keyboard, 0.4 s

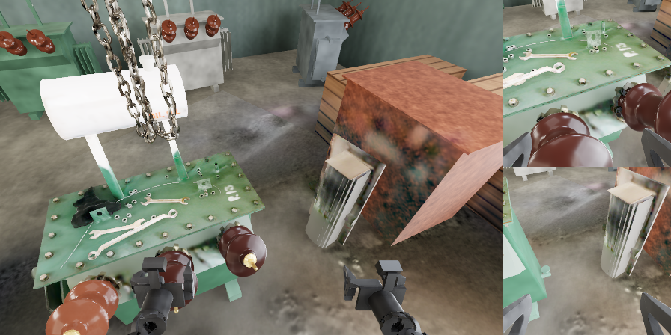R 294 635 281, -2 39 92, 100 2 1, 89. L -199 616 282, -3 36 93, 100 1 3, 89. Base. Camera 775, 1 69 72, 100 -1 0

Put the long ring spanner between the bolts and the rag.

B 3 -3 -0.3
